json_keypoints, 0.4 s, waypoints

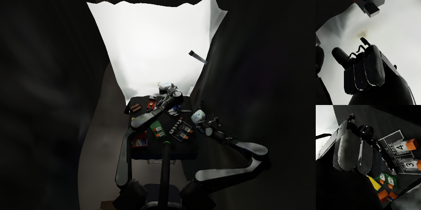R 424 -270 91, 0 1 -100, -92 -40 0, 97, tips 26 133 65, 32 7 74, 20 72 4, 37 72 -9, 51 70 -22. L 596 -44 197, 21 -44 -87, 91 41 2, 19, tips 28 -95 80, 26 -49 82, 14 -73 20, 29 -74 7, 44 -78 -6. Camera -118 18 1182, 54 2 -84, 1 -100 -1
{"right": {"points": [423.8, -270.9, 211.3, 477.3, -246.5, 91.5, 370.1, -293.4, 91.2], "thumb": [26.1, 133.1, 65.1], "index": [32.4, 7.2, 73.5], "middle": [20.5, 71.5, 4.2], "ring": [37.2, 71.7, -9.2], "little": [51.5, 70.3, -22.5]}, "left": {"points": [570.9, 8.7, 301.5, 614.3, -35.8, 197.0, 578.3, -51.9, 196.4], "thumb": [27.7, -95.2, 80.4], "index": [26.1, -49.3, 81.9], "middle": [13.8, -73.0, 20.4], "ring": [29.3, -73.6, 7.5], "little": [44.1, -77.8, -5.6]}}

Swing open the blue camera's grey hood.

{"right": {"points": [423.8, -270.5, 211.4, 477.3, -245.7, 91.7, 370.0, -292.4, 91.2]}, "left": {"points": [569.8, -3.8, 307.4, 617.4, -46.9, 203.5, 577.3, -68.0, 203.7], "thumb": [27.7, -94.9, 80.4], "index": [26.0, -50.3, 81.5]}}
